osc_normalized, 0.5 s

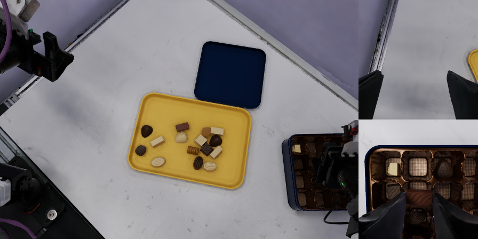R 547 -185 74, 52 48 -71, 68 -73 -1, 34. L 293 421 223, 84 17 -51, 20 -98 0, 86. Camera 247 -6 762, 19 20 -96, 68 -73 -2

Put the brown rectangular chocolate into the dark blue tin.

[-0.007, 0.002, -0.038, 0.000, 0.000, 0.000, 0.36, 0.000, 0.000, 0.000, 0.000, 0.000, 0.000, -1.00]
